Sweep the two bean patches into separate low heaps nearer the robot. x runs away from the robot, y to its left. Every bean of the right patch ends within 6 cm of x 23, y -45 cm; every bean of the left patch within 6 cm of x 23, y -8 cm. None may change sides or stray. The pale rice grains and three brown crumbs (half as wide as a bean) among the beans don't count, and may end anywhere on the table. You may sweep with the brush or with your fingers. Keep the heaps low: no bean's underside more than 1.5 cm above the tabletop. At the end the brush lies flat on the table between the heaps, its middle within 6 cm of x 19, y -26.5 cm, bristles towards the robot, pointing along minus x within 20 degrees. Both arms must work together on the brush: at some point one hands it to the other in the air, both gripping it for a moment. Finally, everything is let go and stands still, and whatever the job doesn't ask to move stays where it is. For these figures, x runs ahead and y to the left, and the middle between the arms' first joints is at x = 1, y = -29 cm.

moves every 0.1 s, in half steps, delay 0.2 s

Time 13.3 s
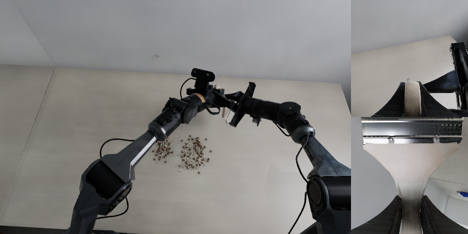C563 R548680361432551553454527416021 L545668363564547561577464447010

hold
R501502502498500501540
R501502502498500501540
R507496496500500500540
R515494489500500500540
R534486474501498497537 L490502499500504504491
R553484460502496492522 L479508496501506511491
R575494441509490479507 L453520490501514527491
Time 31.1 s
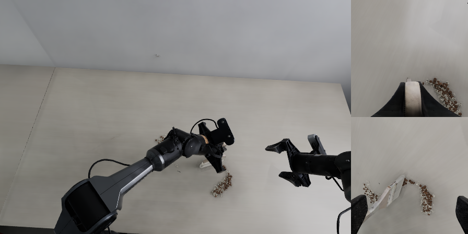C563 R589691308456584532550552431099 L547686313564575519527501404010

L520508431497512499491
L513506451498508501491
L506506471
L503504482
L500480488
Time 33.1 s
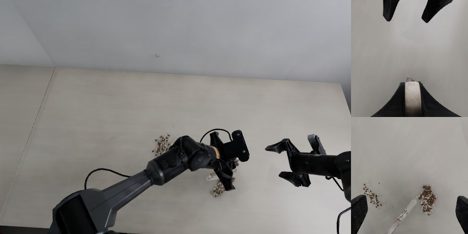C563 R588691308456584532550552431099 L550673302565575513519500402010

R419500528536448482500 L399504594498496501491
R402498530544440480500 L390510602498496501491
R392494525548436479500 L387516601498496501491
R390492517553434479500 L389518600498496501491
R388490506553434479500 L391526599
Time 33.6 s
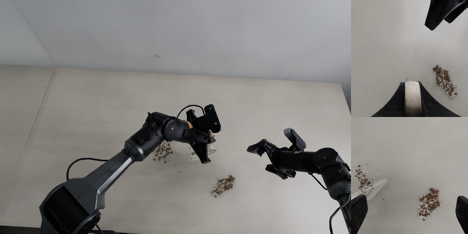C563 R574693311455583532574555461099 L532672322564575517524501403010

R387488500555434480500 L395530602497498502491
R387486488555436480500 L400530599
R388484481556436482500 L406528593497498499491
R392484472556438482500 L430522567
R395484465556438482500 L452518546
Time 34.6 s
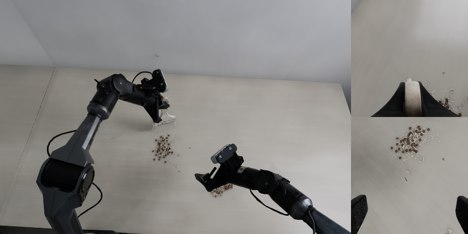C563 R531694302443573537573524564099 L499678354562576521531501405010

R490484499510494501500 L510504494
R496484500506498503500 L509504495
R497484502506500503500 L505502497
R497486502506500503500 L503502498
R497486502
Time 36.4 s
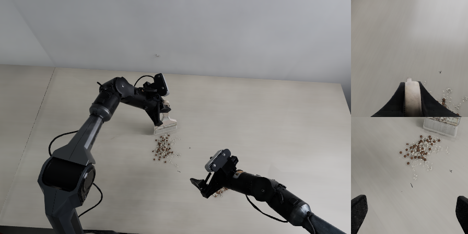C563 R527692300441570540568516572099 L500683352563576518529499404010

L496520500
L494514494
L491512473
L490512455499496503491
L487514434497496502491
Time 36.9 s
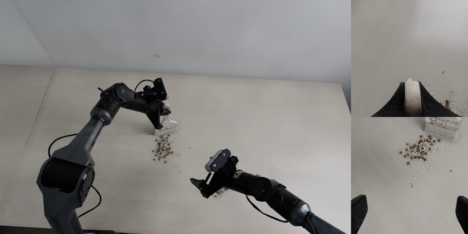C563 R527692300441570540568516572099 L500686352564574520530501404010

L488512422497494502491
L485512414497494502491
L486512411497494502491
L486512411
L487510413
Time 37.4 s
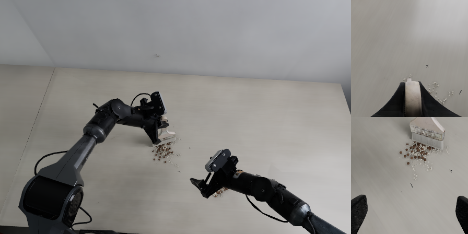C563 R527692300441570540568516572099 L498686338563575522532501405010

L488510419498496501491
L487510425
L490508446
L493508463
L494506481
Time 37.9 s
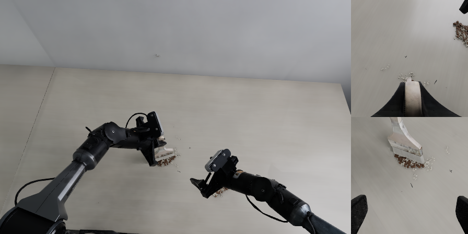C563 R527692300441570540568516572099 L496686321563575522532501405010

L494504490
L495480496
L496456498
L496430505
L497412506
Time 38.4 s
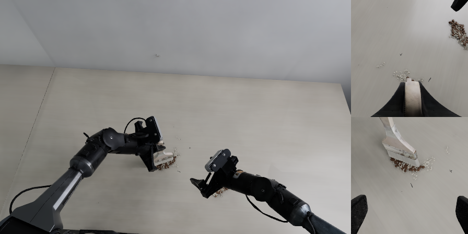C563 R527692300441570540568516572099 L496685318562575523534501406010

L496438505
L492468502
L491492500
L492498502
L493496504
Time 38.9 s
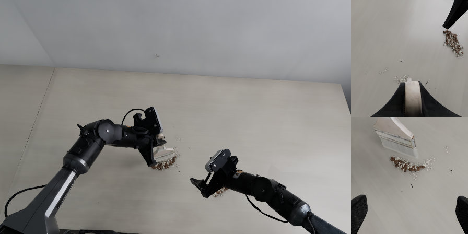C563 R527692300441570540568516572099 L496673319563575522533500405010

L493496504
L493496504
L497496502
L499498503
hold
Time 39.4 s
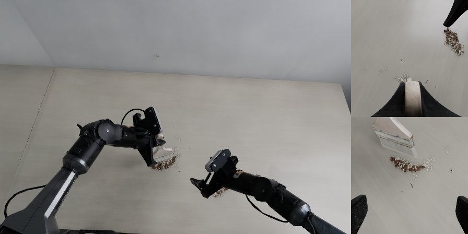C563 R527692300441570540568516572099 L496673319562575522533500406010

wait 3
L502500503500490500491
L505500509500480500491
L512500514500464500491
L521504516499452498491
L522506515499448498491
L522508515499448498491
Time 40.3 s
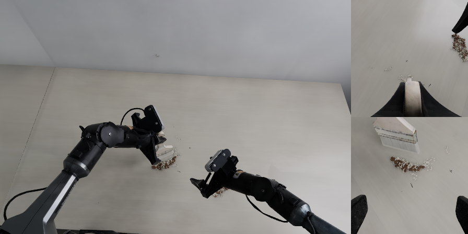C563 R527692300441570540568516572099 L497672320558575530545500411010

L520508514501452497491
L520508514501454497491
L519508512501458497491
L519510512502460499491
L521512516502460499491
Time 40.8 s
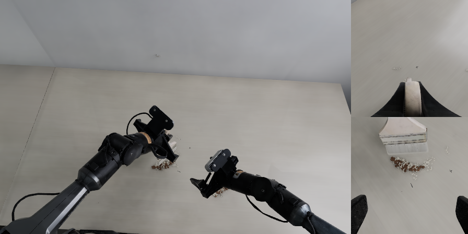C563 R527692300441570540568516572099 L501673323545576547573500432010

L523510517503460498491
L526510517502456496491
L525512516501452497491
L525518516499444498491
L526522517498438501491
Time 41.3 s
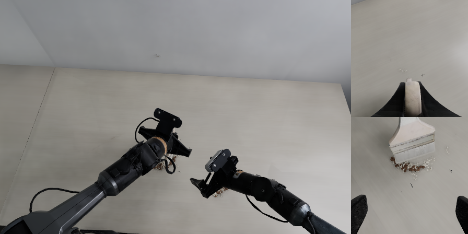C563 R527692300441570540568516572099 L504675325529575559590499457010

L525530516498434501491
L522536515501432502491
L515546510502448503491
L508552507502466503491
L502546503502484503491
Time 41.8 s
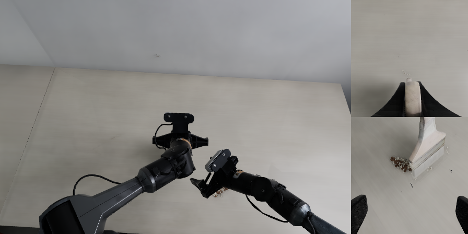C563 R527692300441570540568516572099 L510680328502576565600498500010

L499536503502494503491
L499520498
L494516494
L489514488
L484514484
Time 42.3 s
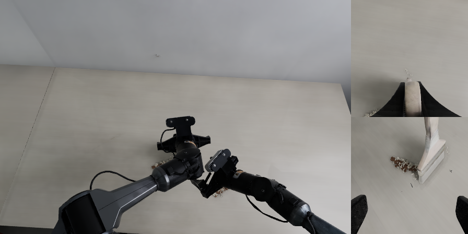C563 R527692300441570540568516572099 L510686329494575565599497513010

L473514476499502505491
L465514471499500505491
L451514463499500505491
L441514458500500507491
L430514450500498507491
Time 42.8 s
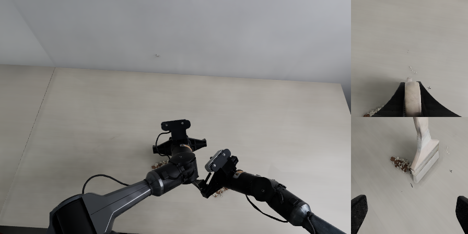C563 R527692300441570540568516572099 L506686326494575566599497513010

L422514448500498507491
L416514446500498507491
L413514448500498507491
L412512451500498507491
L410512452500498507491
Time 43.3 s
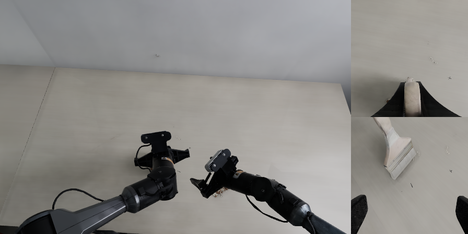C563 R527692300441570540568516572099 L492686317492575565599496517010

L410512455498500508491
L407510459498498508491
L412510463498498508491
L414510466498498508491
L431510475498498508491
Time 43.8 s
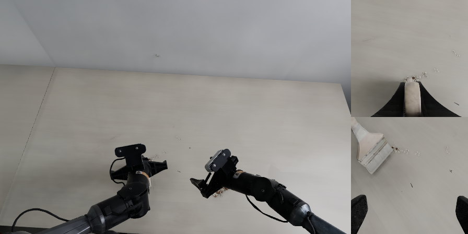C563 R527692300441570540568516572099 L476686308491575566598495518010

L448510481498498508491
L468510488498500508491
L478508494498500508491
L486486496496500509491
L489462497498500508491
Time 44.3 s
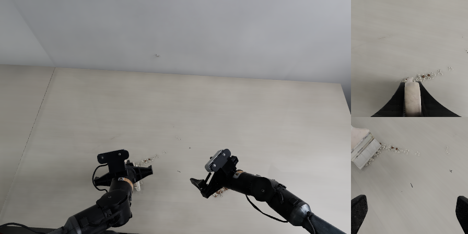C563 R527692300441570540568516572099 L467685304491575566598495520010

L495436499498502508491
L499420503499502505491
L498444501499502505491
L495476499499500505491
L492498498499500505491
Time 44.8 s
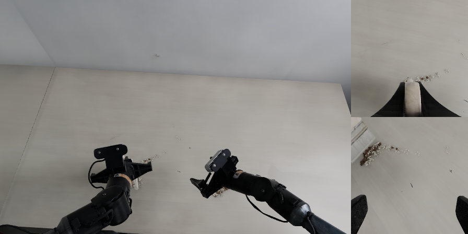C563 R527692300441570540568516572099 L467675304490575565598496519010

L495504499499500505491
L497502499
L497502499
L497502499
hold
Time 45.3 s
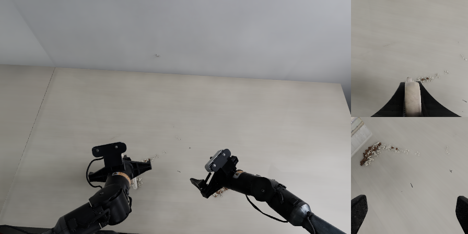C563 R527692300441570540568516572099 L466673304489575565598497520010

hold
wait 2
L510502517
L522500534499498503491
L547506574501490502491
L568512606502486499491
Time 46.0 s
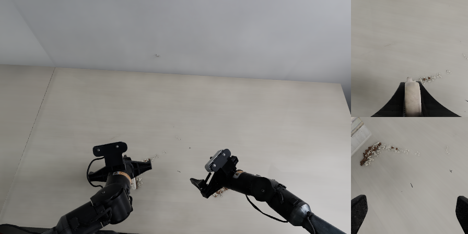C563 R527692300441570540568516572099 L466673305487576564598500520010

L575530619502484496491
L572546618504484495491
L550554584504488495491
L531558554504492495491
L515542526504496495491
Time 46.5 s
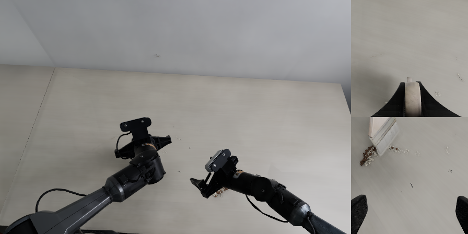C563 R527692300441570540568516572099 L479680324478576561595503530010

L508528514504498495491
L498516504
L489512497
L472512484499504498491
L457512474499506498491
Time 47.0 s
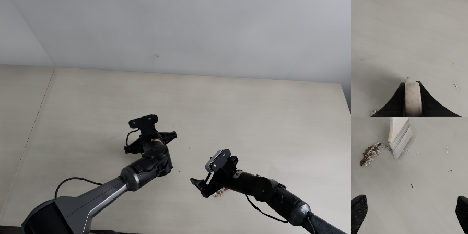C563 R527692300441570540568516572099 L482686329478575562595501532010

L439512461498508501491
L429512453498510501491
L426512448497514502491
L427512445498516504491
L429510444498516504491
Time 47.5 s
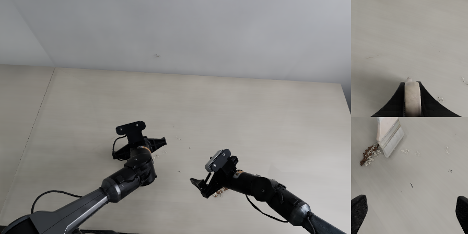C563 R527692300441570540568516572099 L473686324483575564596498528010

L431508443498514501491
L437508446498514501491
L445506448497512499491
L462506462499510498491
L477506472499508498491
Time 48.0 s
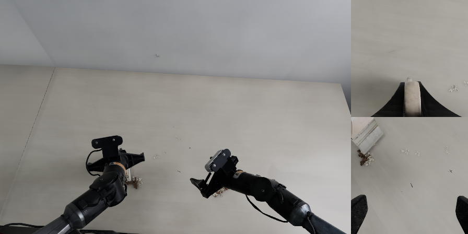C563 R527692300441570540568516572099 L458686313487575565598501519010

L489504485
L496502493
L501480497
L503456498
L505428501
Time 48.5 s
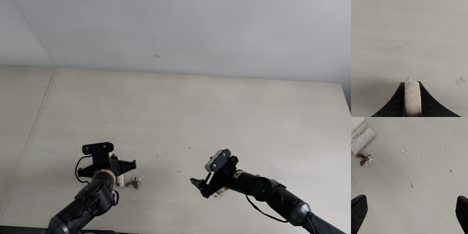C563 R527692300441570540568516572099 L454686309489575565599501515010

L506412503
L503438501
L499470498
L500492496
L501496497
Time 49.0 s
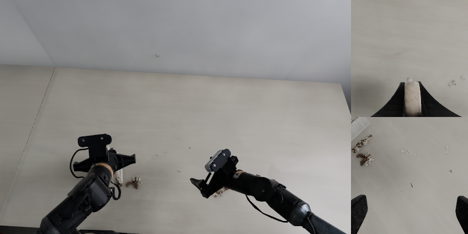C563 R527692300441570540568516572099 L455674310490575565599501514010

L501496497
L502496499
L502496499
hold
hold
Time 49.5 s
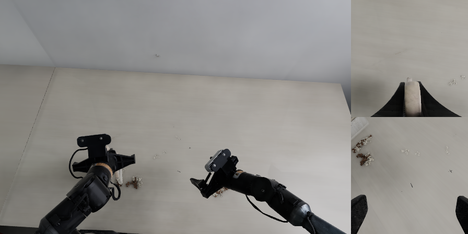C563 R527692300441570540568516572099 L455673310490576565599501514010

hold
hold
L497500506502502499491
L491502512501506497491
L481508523502514499491
L476516530500524500491
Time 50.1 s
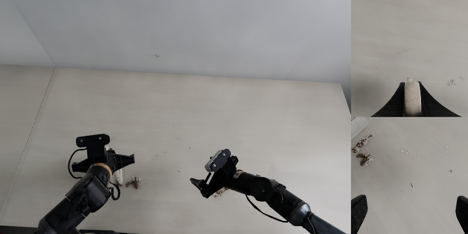C563 R527692300441570540568516572099 L454673310490575565599500515010

L472526532501528502491
L470532533502530503491
L476538530502526503491
L479544528502522503491
L489552520501516502491
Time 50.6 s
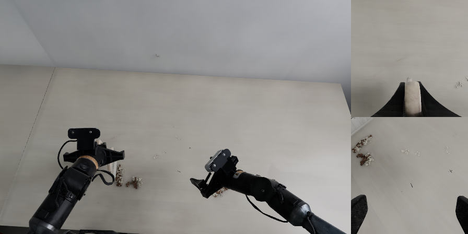C563 R527692300441570540568516572099 L448676316500575566600499501010

L494560513500510500491
L500552507
L500540504
L506524499500506500491
L511516496500508500491
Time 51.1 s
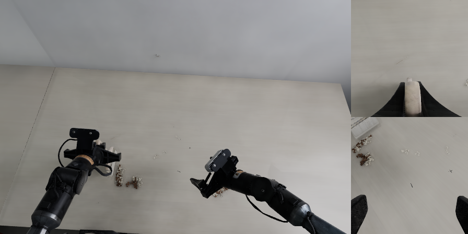C563 R527692300441570540568516572099 L445685319505575566600500493010

L528512484498520501491
L542510473500530500491
L556508461498542501491
L566510453498550501491
L566508453498552501491
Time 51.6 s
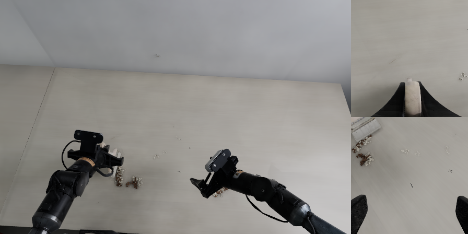C563 R527692300441570540568516572099 L449686317512574566598500482010

L564510454497552499491
L550510462496540500491
L536510470496528500491
L519510480497514499491
L511508487497508499491
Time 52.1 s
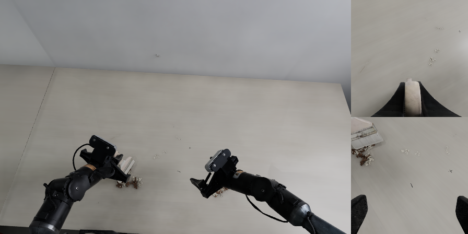C563 R527692300441570540568516572099 L461685309533574558586501450010

L506484490
L502462492
L498436497
L492420502
L493446500
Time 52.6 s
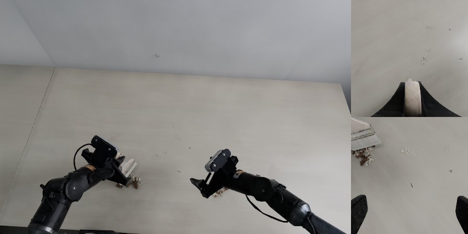C563 R527692300441570540568516572099 L463681308536574557584501446010

L496476498
L498498497
L498504497
hold
hold
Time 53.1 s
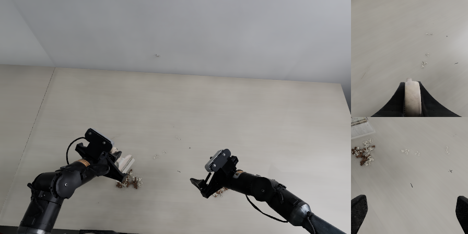C563 R527692300441570540568516572099 L462673308536574556584501446010

hold
R496496493497498499460 L512504500494500494491
R494492485497496499460 L522506499491502492491
R487482466496494500463 L554512497482508480491
R484474452496492498482 L581518493473512469491
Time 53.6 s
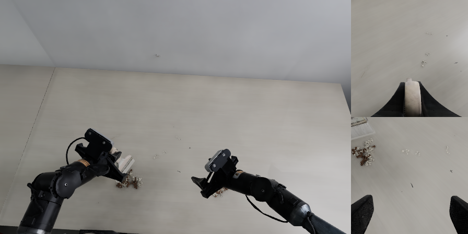C563 R527692300441570539568517572076 L462673308536575556584499446010

R486468443495494496494 L614518486463516459491
R491464440495496496500 L633516479457520453491
R501462449499500494500 L644510473452520449491
R507460457501506495500 L646506470450518448491
R515454473507512496500 L647500467447518447491
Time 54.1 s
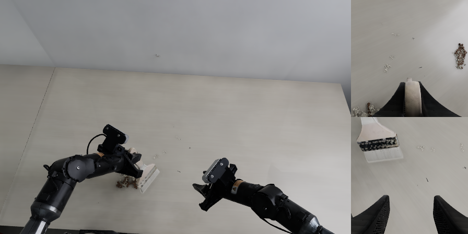C563 R524686290440572535564517575049 L480676307557574536577469444010

R521450484511516499500 L648496464444516447491
R513458502513518502500 L633492468449514451491
R503470514512518505500 L621488470452512456491
R489494525509512504500 L588488477465508467491
R477512532507508505500 L564490482474506475491
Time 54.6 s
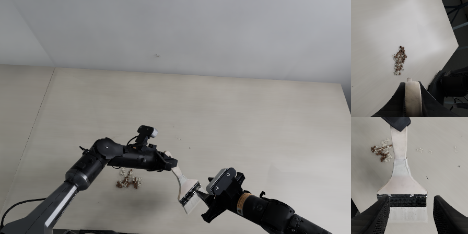C563 R526677284444570543570513570049 L508677302581558506554427458010

R468524532505504504500 L538492485487504485491
R468536530 L522494490492504491491
R478532522 L513494490497504495491
R484526516 L510496490498504497491
R493516511 L510498490498504497491
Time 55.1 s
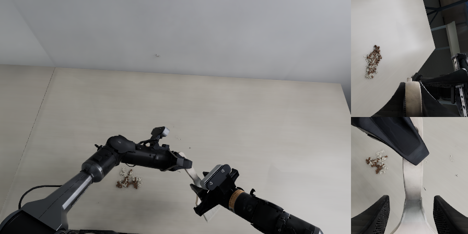C563 R522679289443567549573512568049 L517676301588548498545417468010

R499512510 L508498491498504497491
R501510506 L507498492
R501512506 L503498494
R501512506 L502500496
R501510506
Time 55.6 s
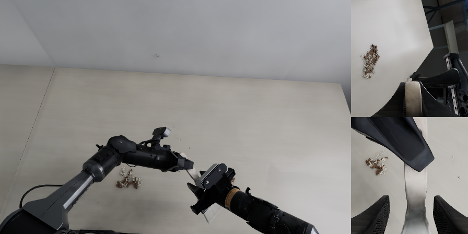C563 R520681290443566549572513568049 L518676300588547497544416468010

R501508506
R500506504
R501504502
hold
hold
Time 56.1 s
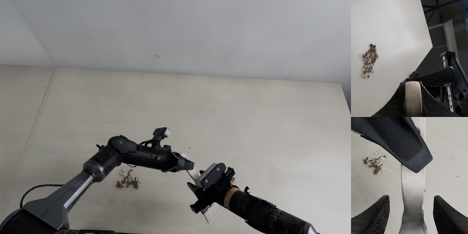C563 R520682291444567549573512568049 L518676300588547496543416468010

hold
hold
R500498500500498500460
R500498500500498500460
R500498500500498500466
R499498498500500500480
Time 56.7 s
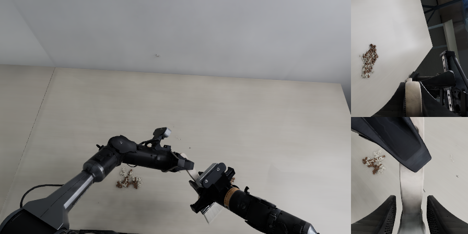C563 R521682291444567549573511568021 L518676300588547496543416468010

R497498499500500500480
R497498499498500501480
hold
hold
L499500498500500500540
L499500498500502500540
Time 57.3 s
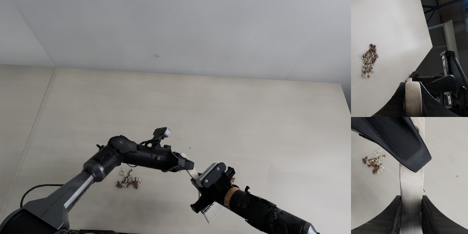C563 R521682291444567549573511568021 L518676300588547496543416468010

L490494499500500500535
L480490502502500499515
L458486499503500505500
L435486496502500512500
R495508503494506497490 L413504481505498529500
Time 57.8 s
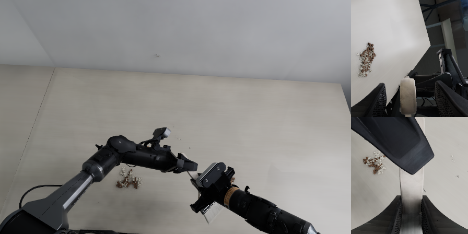C563 R520682291444567548573512568020 L517675299589546495542415468054

R490516506488510495490 L400524470507496544500
R477540513472526491490 L382544471514490561500
R469558518460538486490 L370556478520482571500
R463580519451552479490 L360548497531472574500
R462594517449560476490 L354536514538466570500
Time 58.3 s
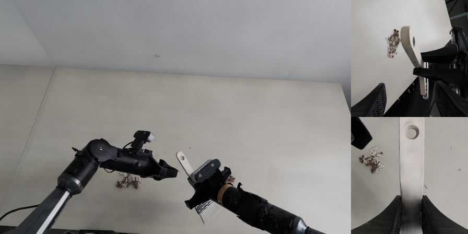C563 R518686292451574546578515560020 L499675294575566500561431461054

R467606510454568471490 L353512533549460562500
R473612506457572469490 L355492544555458556500
R483614498467566470490 L368472548558460545500
R491612496475556473490 L380458548558462536500
R498602492486538480490 L412460539546472524500
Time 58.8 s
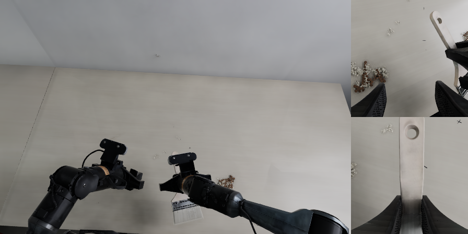C563 R508709296487594531599509512020 L468678296531587538592482466054

R503592494493524488490 L439466530535480517500
R505570497497512495490 L469478522523490508500
R503552501 L486488515514494504500
R503532501 L494494513510496501500
R507522500 L497496511509496500500
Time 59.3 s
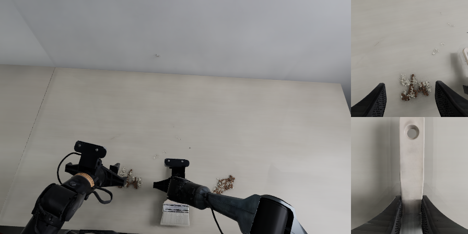C563 R508727295501597524600501494020 L456673300515580557597499476054

R507510500 L499496510506498499500
R509506500 L500494512506498499500
R509504500 L499494510
R509504500 L499496505
R509504500
